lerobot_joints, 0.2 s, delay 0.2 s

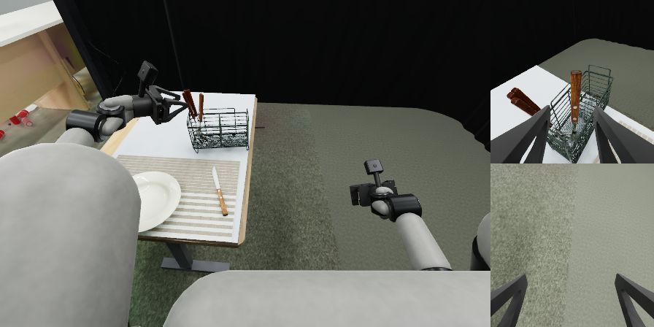R joints 15 24 9 -108 5 40 -8, 536 -357 -51, 73 -13 -67, 1 -98 20, 89. L joints -16 48 -2 -93 36 7 -53, 642 254 232, 61 -76 -24, -79 -60 -10, 43. Torso joints 510. Base. Camera 63 61 568, 70 1 -72, 0 -100 0
{"right_j1.pos": 14.7, "right_j2.pos": 24.3, "right_j3.pos": 9.5, "right_j4.pos": -107.5, "right_j5.pos": 4.7, "right_j6.pos": 40.4, "right_j7.pos": -7.5, "right_grip.pos": 99, "left_j1.pos": -16.2, "left_j2.pos": 48.5, "left_j3.pos": -1.8, "left_j4.pos": -93.3, "left_j5.pos": 35.9, "left_j6.pos": 7.5, "left_j7.pos": -53.4, "left_grip.pos": 48, "t1.pos": 510.2, "forward.pos": 0.0, "left.pos": 0.0, "turn_left.pos": 0.0}

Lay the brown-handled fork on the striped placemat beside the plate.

{"right_j1.pos": 14.7, "right_j2.pos": 24.3, "right_j3.pos": 9.5, "right_j4.pos": -107.5, "right_j5.pos": 4.7, "right_j6.pos": 40.4, "right_j7.pos": -7.5, "right_grip.pos": 99, "left_j1.pos": -16.2, "left_j2.pos": 45.4, "left_j3.pos": -2.3, "left_j4.pos": -90.6, "left_j5.pos": 34.6, "left_j6.pos": 4.7, "left_j7.pos": -54.1, "left_grip.pos": 50, "t1.pos": 510.2, "forward.pos": 0.0, "left.pos": 0.0, "turn_left.pos": 0.0}
